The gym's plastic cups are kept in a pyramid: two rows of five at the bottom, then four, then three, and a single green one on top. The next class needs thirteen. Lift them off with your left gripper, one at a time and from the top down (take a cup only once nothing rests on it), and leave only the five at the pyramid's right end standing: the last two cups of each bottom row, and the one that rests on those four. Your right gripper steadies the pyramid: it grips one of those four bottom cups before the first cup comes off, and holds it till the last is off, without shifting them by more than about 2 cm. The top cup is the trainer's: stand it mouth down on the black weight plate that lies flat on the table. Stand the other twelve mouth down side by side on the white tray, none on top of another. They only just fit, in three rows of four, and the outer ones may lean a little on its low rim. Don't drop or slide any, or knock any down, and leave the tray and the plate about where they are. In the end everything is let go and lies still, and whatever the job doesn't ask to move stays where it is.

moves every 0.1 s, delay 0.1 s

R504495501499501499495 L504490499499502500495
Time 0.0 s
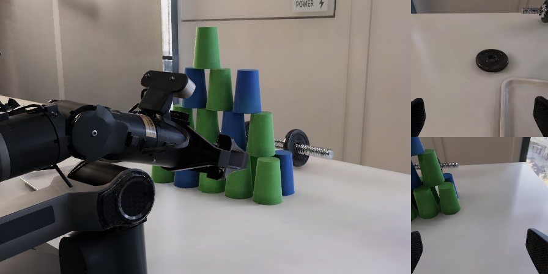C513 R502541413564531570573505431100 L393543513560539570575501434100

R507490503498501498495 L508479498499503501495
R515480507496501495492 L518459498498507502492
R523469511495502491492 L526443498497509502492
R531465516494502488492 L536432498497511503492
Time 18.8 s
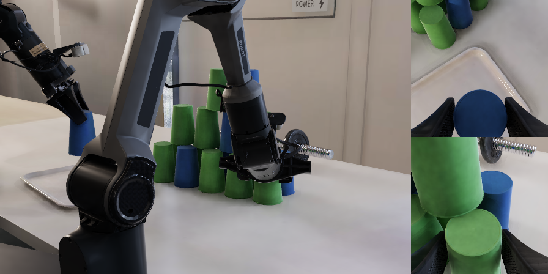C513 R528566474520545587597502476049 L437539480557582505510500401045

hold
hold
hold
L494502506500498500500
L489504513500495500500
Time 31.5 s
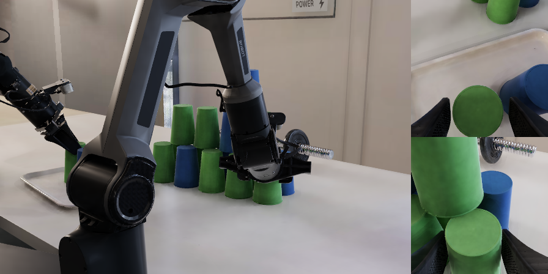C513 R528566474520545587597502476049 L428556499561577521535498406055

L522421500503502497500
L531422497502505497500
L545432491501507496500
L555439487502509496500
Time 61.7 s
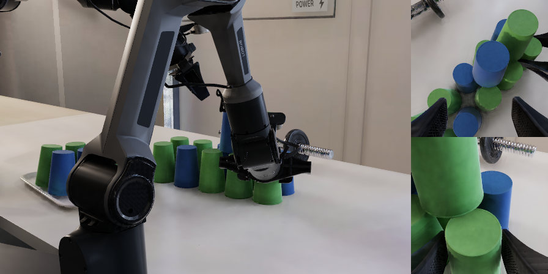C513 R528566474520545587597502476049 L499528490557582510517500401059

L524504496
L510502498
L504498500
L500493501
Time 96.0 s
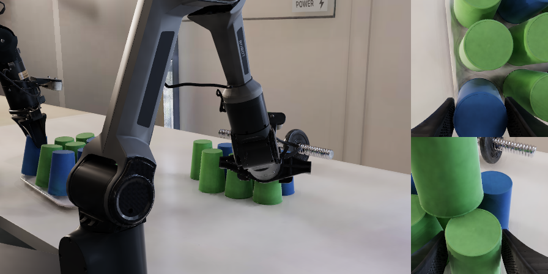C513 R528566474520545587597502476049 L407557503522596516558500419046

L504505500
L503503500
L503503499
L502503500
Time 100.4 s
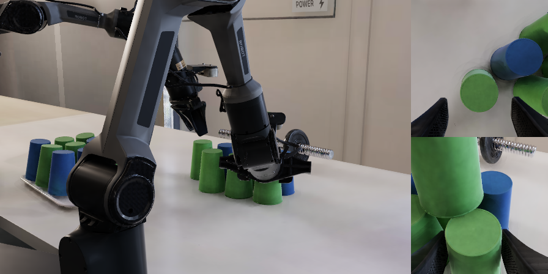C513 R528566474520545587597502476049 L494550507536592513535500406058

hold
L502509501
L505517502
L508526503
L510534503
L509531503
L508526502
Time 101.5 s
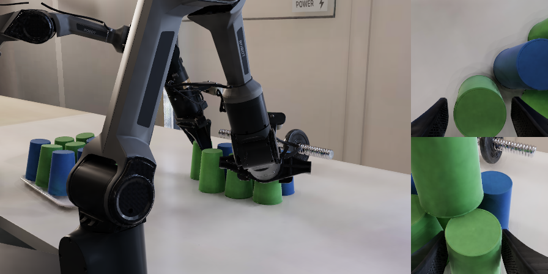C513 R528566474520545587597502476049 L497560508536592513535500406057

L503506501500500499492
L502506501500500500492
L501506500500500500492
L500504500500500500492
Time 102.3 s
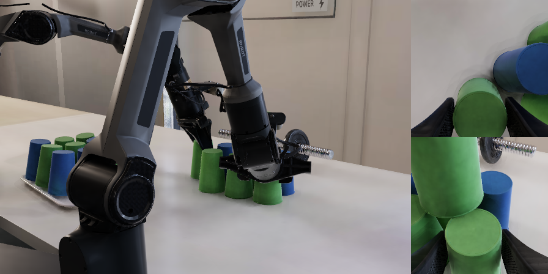C513 R528566474520545587597502476049 L498560508536592513535500406046

L465435476500518497500
L450439467499523497500
L438455459499529497500
L435466456499532496500
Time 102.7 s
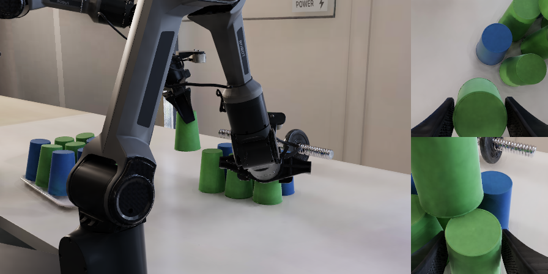C513 R528566474520545587597502476049 L486541500540591506516499401046

L434474453499534495500
L434477452498535494500
L434481452498534495500
L434485453498533495500
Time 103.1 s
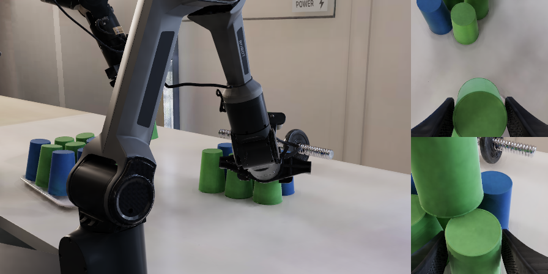C513 R528566474520545587597502476049 L461532484543589486474498404046

L441495459498525498500
L448504464498518499500
L467512477498509500500
L483516487498505500500
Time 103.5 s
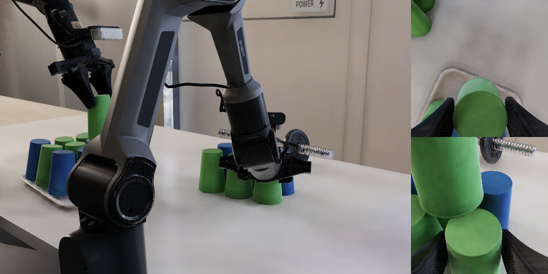C513 R528566474520545587597502476049 L445531474541588476454497411046

L496510495
L500503497
L500500497
L499499497
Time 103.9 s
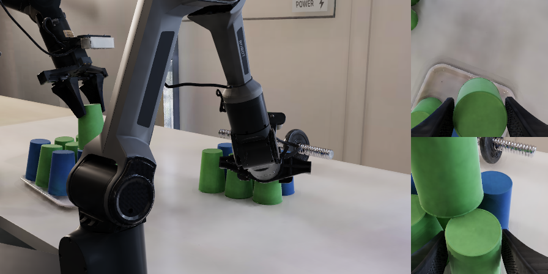C513 R528566474520545587597502476049 L442534473541588475452497412046

L499499498
hold
hold
hold
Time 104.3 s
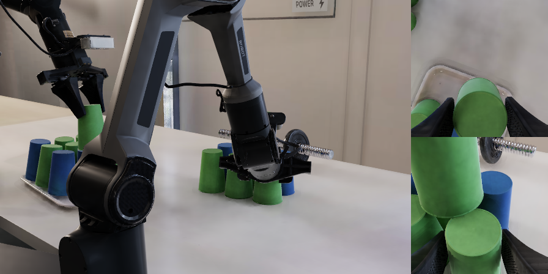C513 R528566474520545587597502476049 L442534472541587474451496413046

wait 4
L501509501
L502518502
L505534505
L509547509
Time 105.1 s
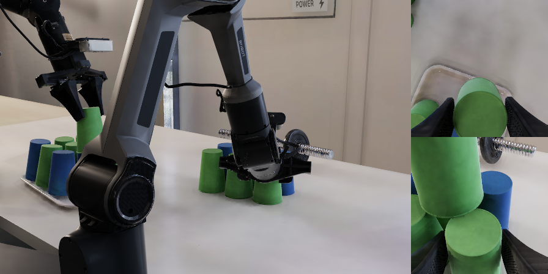C513 R528566474520545587597502476049 L442537472541587473451496413046

L510549510
L510545511
L509534510
L507527509
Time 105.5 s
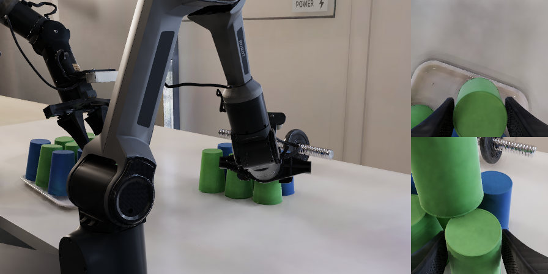C513 R528566474520545587597502476049 L444553474540587472450495413046

L505520507
L504517506
L502512505
L501508504
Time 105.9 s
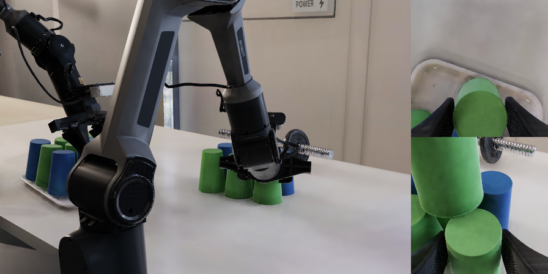C513 R528566474520545587597502476049 L445557474541587472450496413046

L501505504
L501504504
L500504504
L500504503
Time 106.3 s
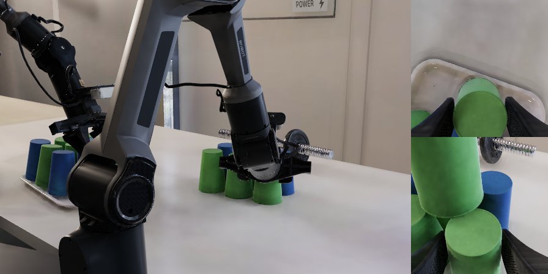C513 R528566474520545587597502476049 L445558475541587472450496413046

L500503503
L500502502
hold
hold
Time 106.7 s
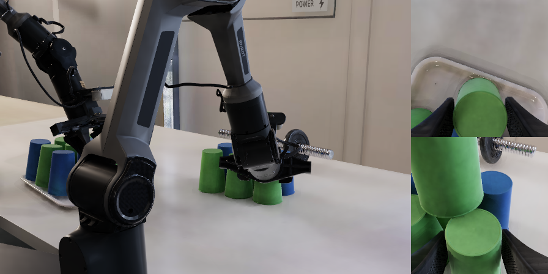C513 R528566474520545587597502476049 L446559475541587473451496413046

hold
L500500500500500500514
L500500500500500500508
L501485499
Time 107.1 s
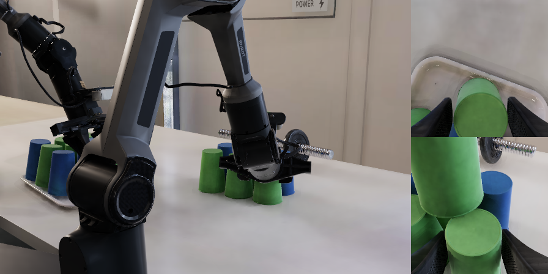C513 R528566474520545587597502476049 L446559476541587473451496413053

L501470499
L527459505501491501505
L551455509501483502505
L573466514502470503500
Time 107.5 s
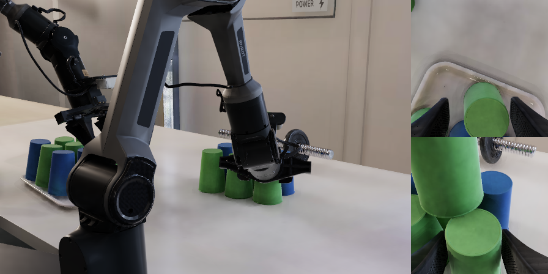C513 R528566474520545587597502476049 L450551477542588476456496410057

L580480515502463506500
L581492515501461507500
L580496517502461507500
L569501515502470505500
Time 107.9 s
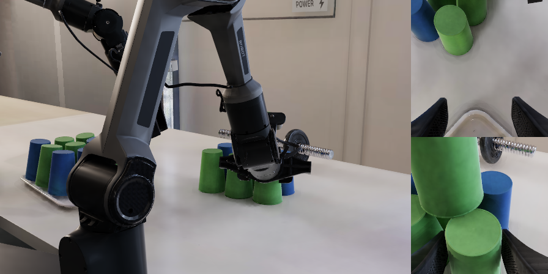C513 R528566474520545587597502476049 L478546482542590494493497400059

L558503513502477504500
L538507508501488502500
L524509505501494501500
L511504502
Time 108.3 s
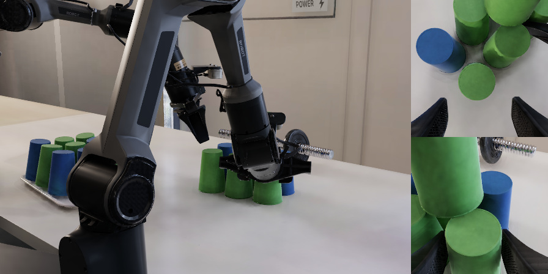C513 R528566474520545587597502476049 L497550485538592505516498401059

L505498501
L502493500
L502491500
L502491500
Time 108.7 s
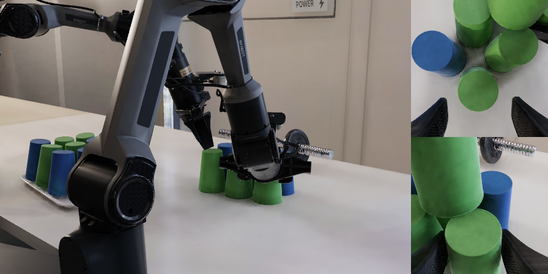C513 R528566474520545587597502476049 L498552486537593505517498402059

L501492500
L501493499
L501495499
L501495499
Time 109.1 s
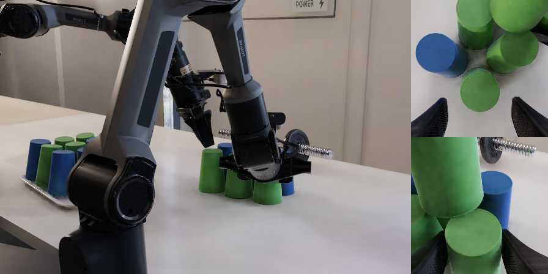C513 R528566474520545587597502476049 L499551486537593506518499402059

L500497499
L500498499
hold
hold
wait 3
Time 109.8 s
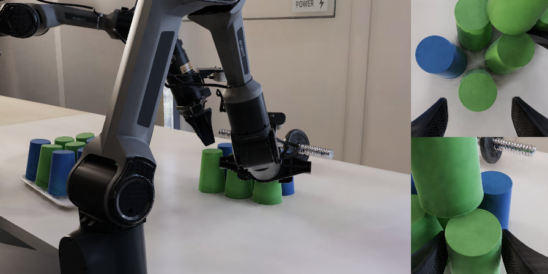C513 R528566474520545587597502476049 L499550486538592506518499402059

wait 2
L503508501
L505516501
L509525502
L512533503
L511531503
L509524502
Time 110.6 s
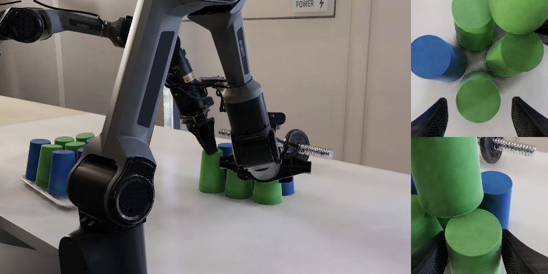C513 R528566474520545587597502476049 L500557486537593506518499402059

L507513502
L506506501
L505504501501500499495
L505505501500500499495
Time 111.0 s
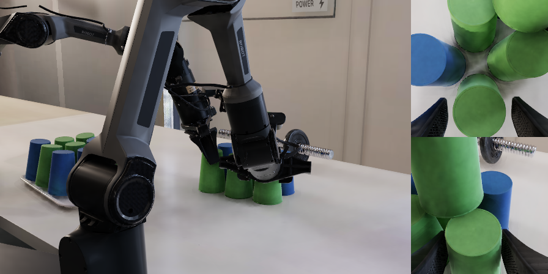C513 R528566474520545587597502476049 L501560486537593506518500402058

L504505501500500499492
L503505500500500499492
L502504500500500499492
L501503500500500500492
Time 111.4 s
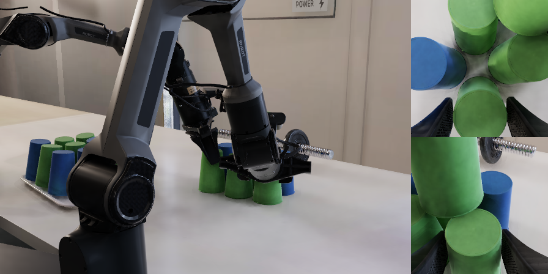C513 R528566474520545587597502476049 L502561486538592507518500402048

L500494500500500500492
L499485500500500501493
L493465500500496500495
L486447499500493499506
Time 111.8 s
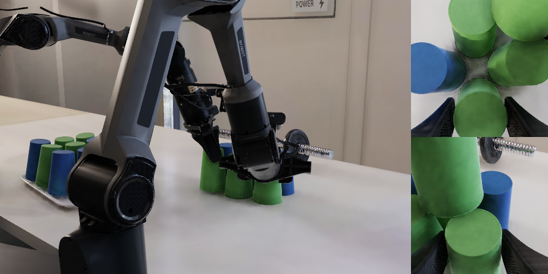C513 R528566474520545587597502476049 L503559486538592507518500402045

L469437498500486497500
L456432497501481495500
L439444497501477494500
L429459496501475495500
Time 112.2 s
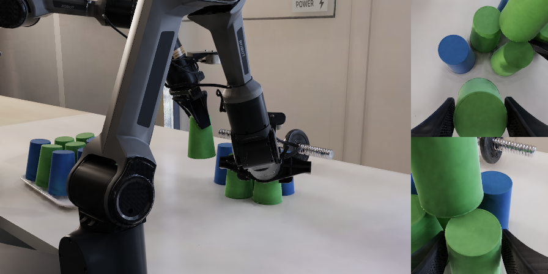C513 R528566474520545587597502476049 L494540486541590513533499406045

L426474496501477495500
L427481497501480495500
L438492498501487496500
L448502499501492497500
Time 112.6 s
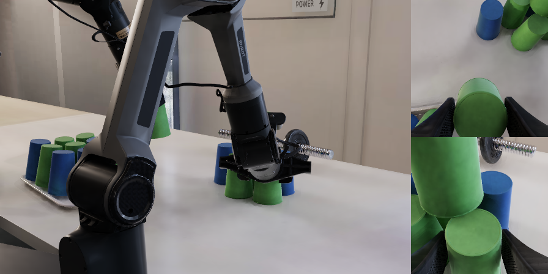C513 R528566474520545587597502476049 L470531485540588525555499416045

L468511499501496498500
L483515500
L494510500
L498504501
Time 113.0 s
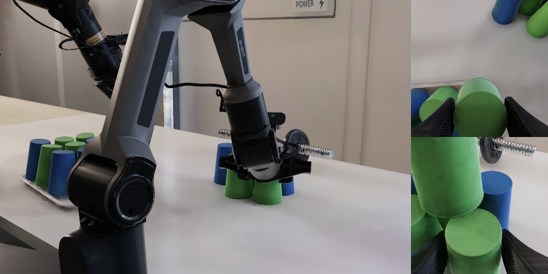C513 R528566474520545587597502476049 L460534484540587528559499420045

hold
L498499501
L497499501
L497499501
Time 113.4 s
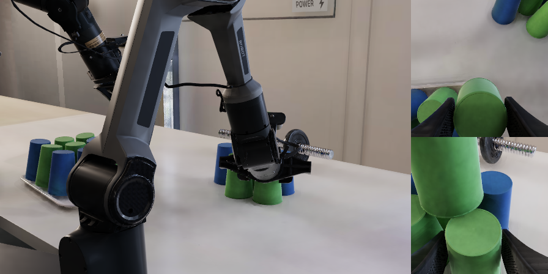C513 R528566474520545587597502476049 L460534484540587528559498420045

L498499501
hold
hold
hold
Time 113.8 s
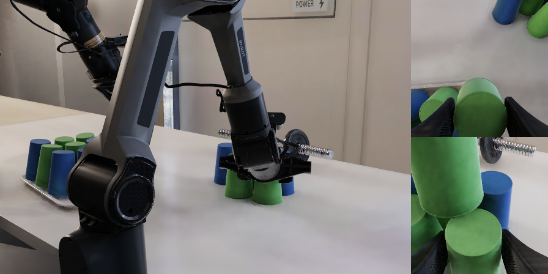C513 R528566474520545587597502476049 L459534485541587528559498420045

hold
L499509500
L499517500
L499533499499501500500
L499545499
L500548499
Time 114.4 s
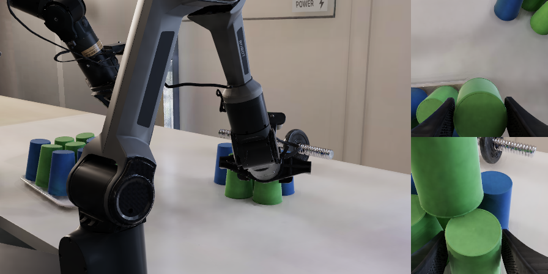C513 R528566474520545587597502476049 L458540485541587528559498419045

L500546499
L501535499
L501528499
L501521500
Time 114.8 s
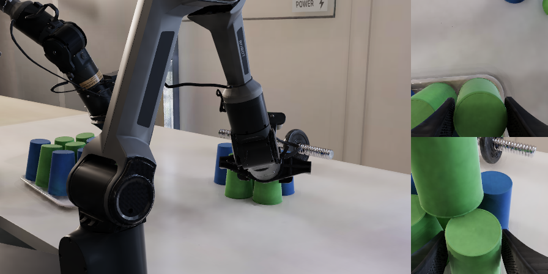C513 R528566474520545587597502476049 L458553485541587528559498419045

L500518500
L500512500
L500508500
L500506500
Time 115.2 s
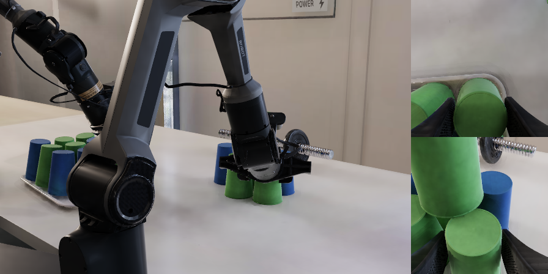C513 R528566474520545587597502476049 L458557485542587527559497419045

L499505500
L499505500
L499504500
L500503500
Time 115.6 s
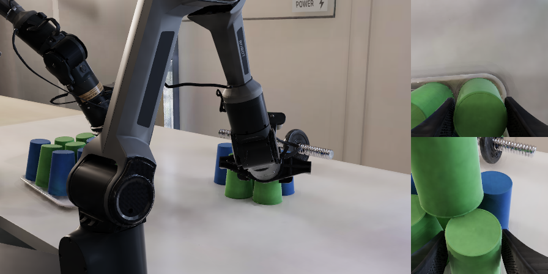C513 R528566474520545587597502476049 L458558485541587528559498419045

hold
hold
hold
L500501500500500500514
L500500500500500500507
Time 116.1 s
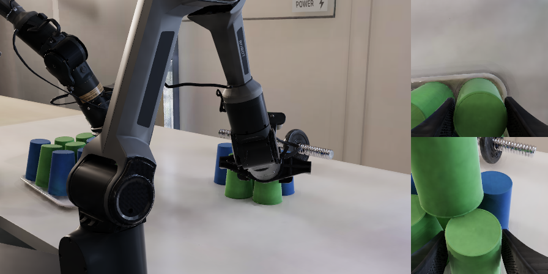C513 R528566474520545587597502476049 L458558485541587528559498419047

L501485499
L501470499
L525460507501505500507
L548455516501508500507
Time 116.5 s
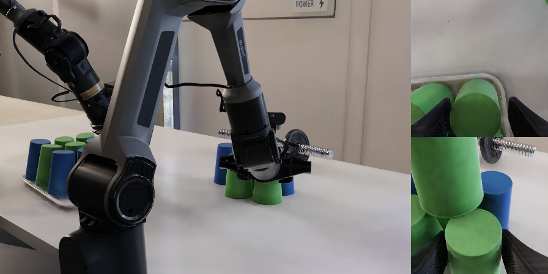C513 R528566474520545587597502476049 L459555484541587527558498418054

L568465523501515501505
L574479527501520503500
L574491527501522504500
L573496526500523505500
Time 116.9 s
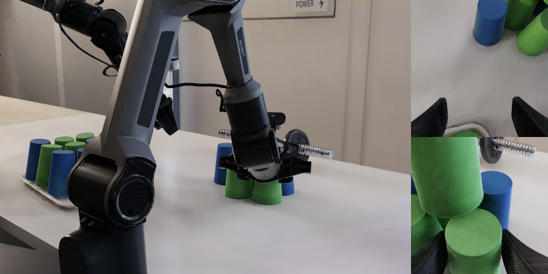C513 R528566474520545587597502476049 L481546490544587521543499410059

L563500522500518504500
L553502518500513503500
L535506511499507502500
L521508507499503501500
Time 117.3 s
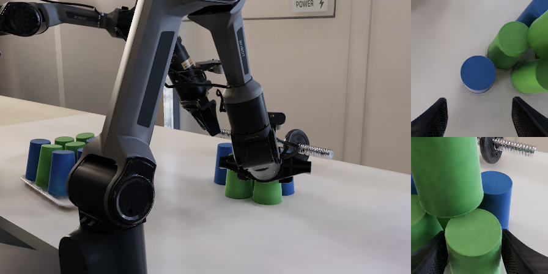C513 R528566474520545587597502476049 L503548497544589513526501403059

L509503504
L503497502
L501492502
L500490502
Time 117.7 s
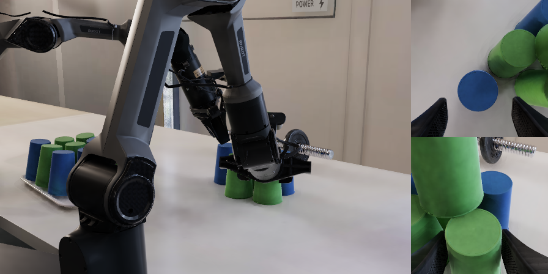C513 R528566474520545587597502476049 L507552498543590512524501403059

L500490502
L500491502
L500491502
L500493501
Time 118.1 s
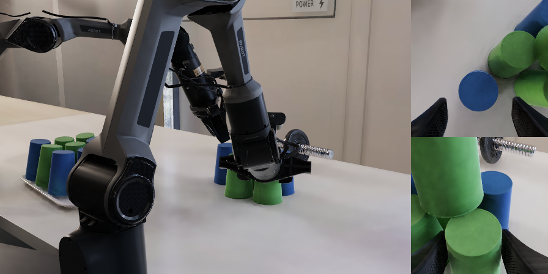C513 R528566474520545587597502476049 L507552499543590511524501403059

L500494500
L501496500
L501497500
hold
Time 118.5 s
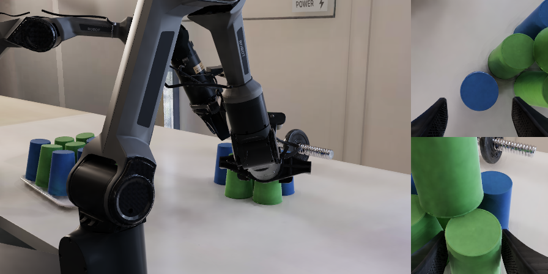C513 R528566474520545587597502476049 L507550499543589511524500403059

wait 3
L503508501
L506516502
L510525503
L513534503
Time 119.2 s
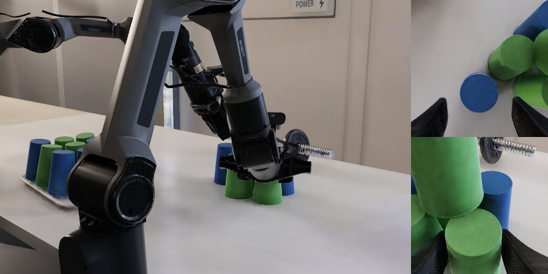C513 R528566474520545587597502476049 L507551499543589511524500403059

L512532503
L511525502
L508514501
L506507501
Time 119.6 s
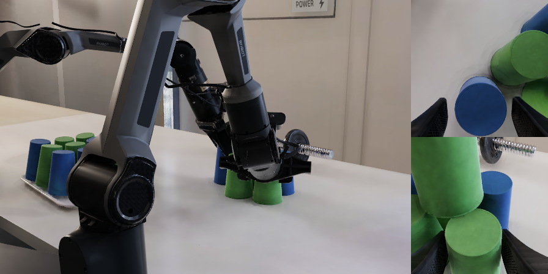C513 R528566474520545587597502476049 L510560500542590511524500403059

L505504500500500498495
L504504500500500498495
L504504500500500499492
L503505500500500499492
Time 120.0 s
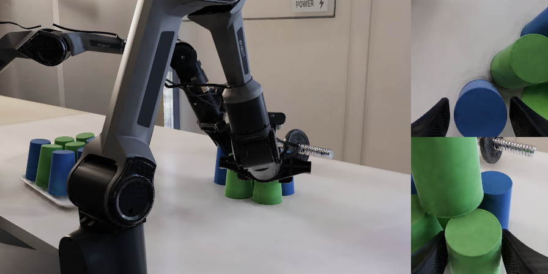C513 R528566474520545587597502476049 L511560500543589511524500403054

L501505500500500500492
L501504500500500500492
L499493500500500500492
L498482499500500501492
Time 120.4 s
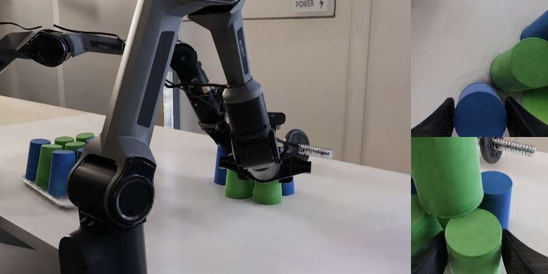C513 R528566474520545587597502476049 L511560500544589511524500403046

L487461494500500501495
L475442488500501501495
L454439477500503501506
L439444468500505501500
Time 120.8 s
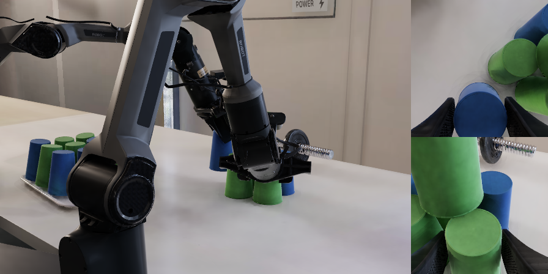C513 R528566474520545587597502476049 L505546498544589511524500403045

L428461460500507502500
L426473456500508501500
L424482455500510501500
L423485456500510500500
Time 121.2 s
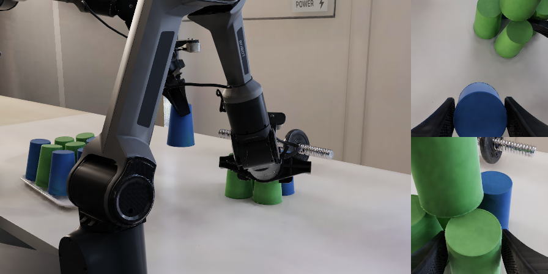C513 R528566474520545587597502476049 L480535486542591507517500401045

L422487457500512500500
L422487457500513500500
L422489458500514500500
L423491458500516501500
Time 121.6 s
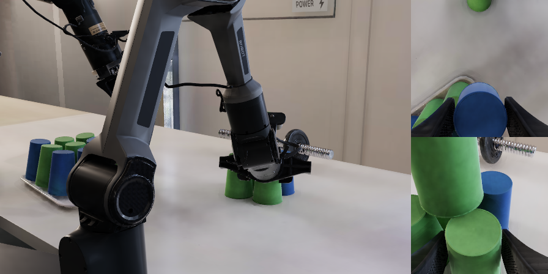C513 R528566474520545587597502476049 L458531474542591502506500400045

L431500464500513501500
L439508471501511502500
L460517484501506502500
L479521495501502502500
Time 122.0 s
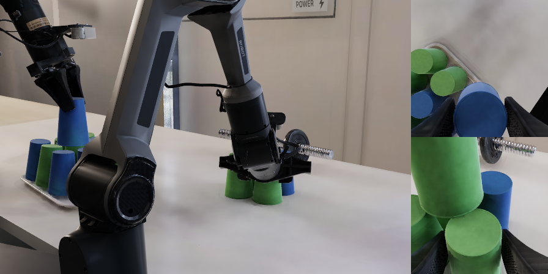C513 R528566474520545587597502476049 L434531461542591495490499401045

L493515500
L498507501
L499502502
L499501502
